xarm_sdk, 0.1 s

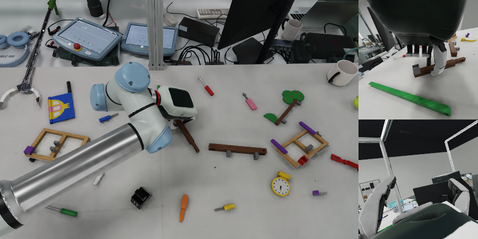R 778 -808 400, 60 69 40, 80 -53 -28, 94, tips 37 78 213, 34 189 206, 11 102 144, -14 105 142, -31 108 141. L 649 -75 15, 1 -2 -100, 44 -90 2, 26, tips -29 98 211, -31 139 211, -15 98 148, 10 103 143, 26 109 140. Camera 189 -13 804, 52 -6 -85, -5 -100 4
right.set_servo_cartesian([778.2, -807.6, 399.9, -35.0, -61.1, -92.2])
right.set_gripper_position(850)
right.move_thumb(37.4, 78.3, 213.1)
right.move_index(34.1, 189.3, 205.9)
right.move_middle(11.0, 102.3, 144.2)
right.move_ring(-14.0, 104.6, 142.1)
right.move_little(-31.4, 107.9, 141.2)
left.set_servo_cartesian([648.6, -75.4, 14.8, 178.8, -0.2, 26.2])
left.set_gripper_position(234)
left.move_thumb(-29.4, 98.0, 211.1)
left.move_index(-31.4, 139.1, 211.3)
left.move_middle(-14.5, 97.9, 147.9)
left.move_ring(9.7, 103.3, 143.2)
left.move_little(26.4, 108.6, 140.5)

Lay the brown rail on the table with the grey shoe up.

right.set_servo_cartesian([778.2, -807.6, 400.0, -35.0, -61.1, -92.2])
left.set_servo_cartesian([648.9, -76.0, 12.0, 179.1, -0.2, 26.3])
left.set_gripper_position(94)
left.move_thumb(-28.1, 102.4, 208.7)
left.move_index(-30.5, 133.1, 208.8)
left.move_ring(9.7, 103.3, 143.1)
